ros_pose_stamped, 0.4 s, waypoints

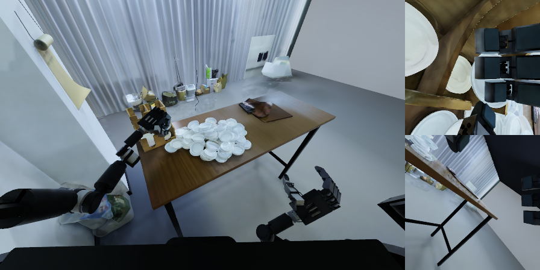R 388 -466 89, 93 -1 -38, 1 100 0, 114, tips -112 -40 144, -161 -173 131, -137 -196 131, -110 -215 123. L 749 215 101, 27 -14 -95, 96 5 27, 0, tips -110 77 120, -88 84 107, -55 89 101, -33 107 97. Base. Camera 41 -1 685, 74 -2 -67, -2 -100 0
right_pose: {position: {x: 0.3881, y: -0.4659, z: 0.0888}, orientation: {x: 0.004, y: 0.830, z: -0.002, w: 0.558}}
right_gripper: {position: 0.1140}
right_thumb: {thumb_x: -0.1117, thumb_y: -0.0403, thumb_z: 0.1443}
right_index: {index_x: -0.1611, index_y: -0.1732, index_z: 0.1308}
right_middle: {middle_x: -0.1365, middle_y: -0.1961, middle_z: 0.1305}
right_ring: {ring_x: -0.1098, ring_y: -0.2147, ring_z: 0.1226}
left_pose: {position: {x: 0.7489, y: 0.2148, z: 0.1008}, orientation: {x: 0.687, y: 0.710, z: 0.045, w: 0.150}}
left_gripper: {position: 0.0000}
left_thumb: {thumb_x: -0.1100, thumb_y: 0.0774, thumb_z: 0.1201}
left_index: {index_x: -0.0878, index_y: 0.0837, index_z: 0.1075}
left_middle: {middle_x: -0.0553, middle_y: 0.0891, middle_z: 0.1014}
left_ring: {ring_x: -0.0332, ring_y: 0.1067, ring_z: 0.0971}
base: {forward: 0.0000, left: 0.0000, turn_left: 0.000}

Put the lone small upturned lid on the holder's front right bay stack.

right_pose: {position: {x: 0.3880, y: -0.4660, z: 0.0889}, orientation: {x: 0.004, y: 0.830, z: -0.002, w: 0.558}}
right_index: {index_x: -0.1608, index_y: -0.1728, index_z: 0.1310}
right_middle: {middle_x: -0.1358, middle_y: -0.1953, middle_z: 0.1309}
left_pose: {position: {x: 0.7485, y: 0.2149, z: 0.0680}, orientation: {x: 0.687, y: 0.709, z: 0.043, w: 0.152}}
left_thumb: {thumb_x: -0.1101, thumb_y: 0.0775, thumb_z: 0.1200}
left_index: {index_x: -0.0884, index_y: 0.0845, index_z: 0.1078}
left_ring: {ring_x: -0.0381, ring_y: 0.1112, ring_z: 0.0858}
base: {forward: 0.0000, left: 0.0000, turn_left: -0.001}
